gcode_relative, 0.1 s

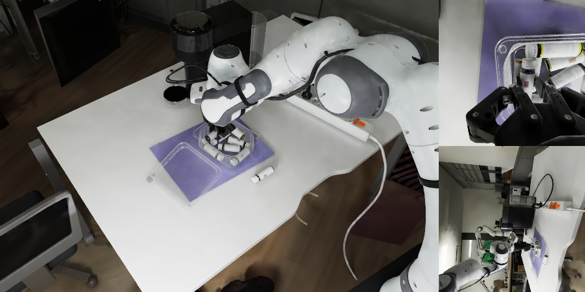R 707 108 40, 11 3 -99, -96 -24 -12, 31. Camera -30 518 959, 56 -32 -76, -50 -87 0

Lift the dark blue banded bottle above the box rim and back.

G91 G1 X-1.7 Y0.0 Z13.3 A0.0 B0.1 C-0.7 S37.1
